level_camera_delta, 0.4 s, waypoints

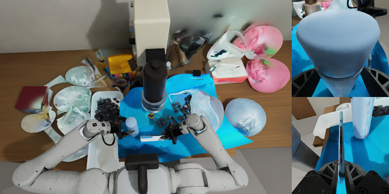R 79 1038 221, -76 63 -19, -5 24 97, 7. L -97 987 282, 80 56 22, 27 0 -96, 66. Camera 1155, -1 90 44, 100 1 0

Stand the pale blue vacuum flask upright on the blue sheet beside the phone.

R500500500500500500493 L502500500500500499459
